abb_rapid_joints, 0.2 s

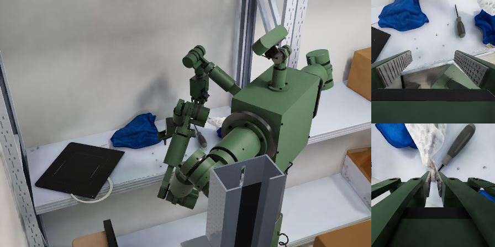R joints 160 -122 103 54 -33 -122 12, 512 -299 111, 2 -7 -100, 8 99 -7, 13. L joints -116 -108 154 -110 -5 107 -26, 424 5 157, 36 -39 -85, -72 -69 1, 85. Camera -507 1203 1290, 49 -67 -56, -81 -59 0
T_ROB_R: MoveAbsJ [160.1,-121.8,103.5,53.8,-32.9,-121.8,12.2], vmax, fine, tool0;
T_ROB_R: g_MoveTo 12.6;
T_ROB_L: MoveAbsJ [-116.5,-108.1,154.3,-109.7,-5.3,106.8,-25.7], vmax, fine, tool0;
T_ROB_L: g_MoveTo 85.2;

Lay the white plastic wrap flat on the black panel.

T_ROB_R: MoveAbsJ [159.9,-121.4,101.6,53.2,-29.6,-122.3,30.3], vmax, fine, tool0;
T_ROB_R: g_MoveTo 0.0;
T_ROB_L: MoveAbsJ [-115.3,-110.4,157.5,-104.3,-2.8,100.0,-25.7], vmax, fine, tool0;
